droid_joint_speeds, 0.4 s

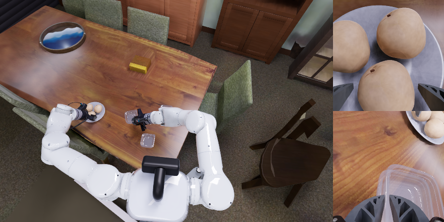R joints 3 -97 -54 -66 68 -15 6, 466 242 65, 15 75 -65, 82 28 51, 3. L joints 5 -22 36 -49 -80 19 -37, 503 558 40, 48 -14 -87, -27 -96 0, 72. Camera -101 -21 1208, 51 3 -86, 8 -100 1

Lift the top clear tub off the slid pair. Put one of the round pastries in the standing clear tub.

[0.00, 0.00, 0.00, 0.00, 0.00, 0.00, 0.00, 1.00, -0.21, 0.19, 0.01, -0.23, 0.17, 0.09, -0.01, 0.12]
